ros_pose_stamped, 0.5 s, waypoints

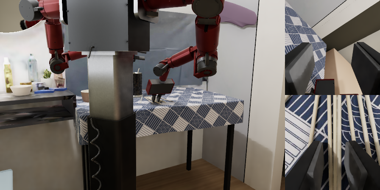R 455 -14 19, 39 42 -82, 73 -68 -1, 22. L 533 109 286, 57 -81 -14, -39 -42 82, 41. Camera -817 -560 295, 88 44 -18, 45 -89 0
right_pose: {position: {x: 0.4551, y: -0.0136, z: 0.0191}, orientation: {x: -0.875, y: -0.378, z: -0.275, w: 0.123}}
right_gripper: {position: 0.0221}
left_pose: {position: {x: 0.5328, y: 0.1086, z: 0.2862}, orientation: {x: 0.755, y: 0.005, z: 0.371, w: 0.540}}
left_gripper: {position: 0.0406}

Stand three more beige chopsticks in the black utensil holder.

right_pose: {position: {x: 0.4562, y: -0.0137, z: 0.0185}, orientation: {x: -0.875, y: -0.379, z: -0.275, w: 0.122}}
right_gripper: {position: 0.0156}
left_pose: {position: {x: 0.5329, y: 0.1093, z: 0.2859}, orientation: {x: 0.755, y: 0.005, z: 0.370, w: 0.541}}
left_gripper: {position: 0.0402}
